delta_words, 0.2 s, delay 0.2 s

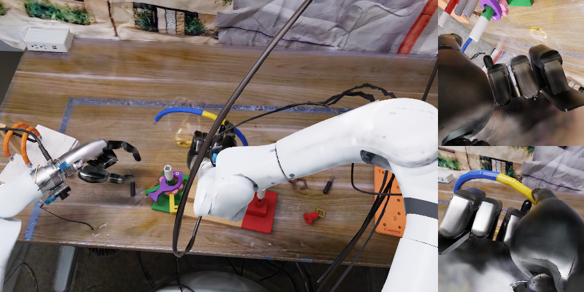R 17 834 557, 27 -1 96, 53 -83 -16, 9, tips 3 -151 239, 2 -169 239, 9 -146 145, 33 -145 138, 48 -147 128. L -210 930 494, 85 49 -17, 20 -1 98, 42, tips -40 144 233, -39 195 233, -13 155 133, 7 158 128, 24 168 121. Camera 1105, 0 86 52, 100 0 0

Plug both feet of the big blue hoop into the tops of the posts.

R left 1 up 27 near 39 tipnear 3 ccw 4 tipright 11 close 9t500500500i500500500 L right 0 tipaway 0 open 3t500501500i500500500m500500500l500500500
